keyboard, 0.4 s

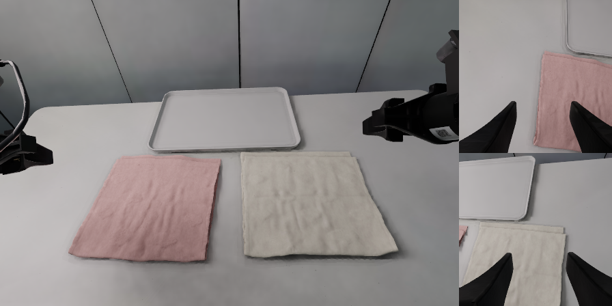R 234 254 294, -21 73 65, 98 17 13, 59. L -319 256 249, 9 79 61, 99 -15 6, 59. Camera 432, -3 72 70, 100 5 0

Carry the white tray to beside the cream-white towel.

R> a13 f21 w49 k3 e1 j3 x19 L> d14 f20 w37 k3 e2 l3 x19
